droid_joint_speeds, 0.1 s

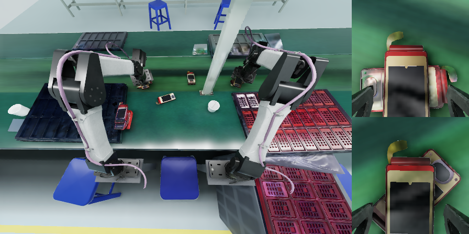R joints -16 142 115 -40 4 8, 545 -428 32, 36 -17 -92, -42 -91 1, 75. L joints -9 128 88 -19 -16 -26, 533 219 41, 54 19 -82, 35 -94 1, 75. Camera 22 -20 558, 41 3 -91, 2 -100 -2

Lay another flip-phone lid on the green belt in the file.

[0.00, -0.01, -0.04, 0.01, 0.00, 0.00, 0.15, -0.01, 0.01, 0.04, -0.02, -0.03, -0.05, 0.15]
